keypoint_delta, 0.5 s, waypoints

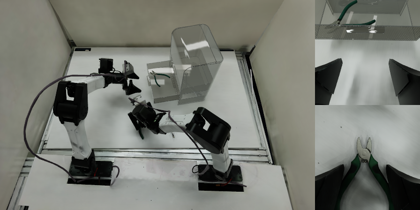R -90 894 399, -40 69 61, 83 0 55, 77. L -115 816 577, 93 31 17, 19 -2 -98, 87. Camera 913, -1 88 47, 100 1 0

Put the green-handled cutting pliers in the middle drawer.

R500503500538503523467503474 L500500499502501497499501505
